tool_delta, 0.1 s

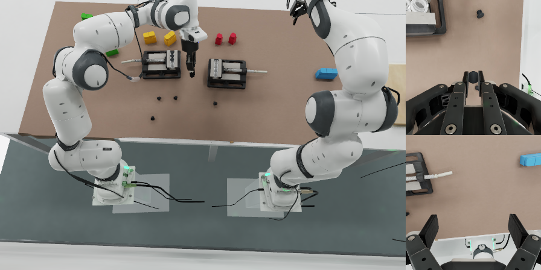R 407 824 717, 1 100 -8, 99 -2 -16, 88. L -41 1060 645, 5 84 -54, -12 -53 -84, 18. Camera 1177, 1 95 31, 100 -1 0

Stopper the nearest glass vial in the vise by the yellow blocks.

L463474475501499560482
